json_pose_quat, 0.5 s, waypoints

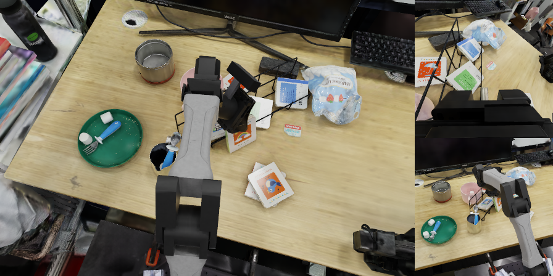R 505 -10 74, 36 -65 -67, -68 -68 29, 13. Camera 151 -7 753, 40 11 -91, 26 -97 0
{"arm": {"position": [0.505, -0.010, 0.074], "rotation": [0.270, 0.865, -0.297, 0.302], "gripper": 0.013}}

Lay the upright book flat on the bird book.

{"arm": {"position": [0.505, -0.009, 0.074], "rotation": [0.266, 0.864, -0.301, 0.302], "gripper": 0.007}}
